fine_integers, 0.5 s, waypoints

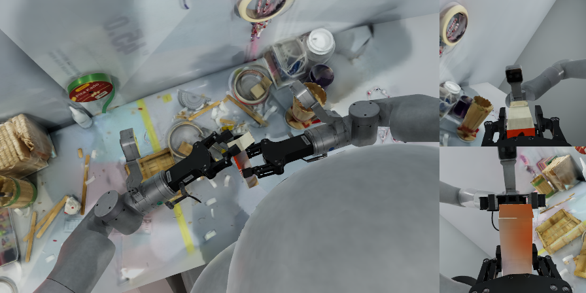R 235 -29 163, 1 100 1, 79 -1 -61, 38. L 275 -1 217, 19 -95 25, -79 0 61, 43. Camera 118 71 905, 22 -8 -97, -33 -94 0
23481,-2886,16285,-14507,-7039,-7263,3845,27466,-50,21747,12932,-4666,9220,4258

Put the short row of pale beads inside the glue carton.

23525,-2836,16311,-14551,-7039,-7262,0,27769,3722,21663,12989,-6867,9115,4396
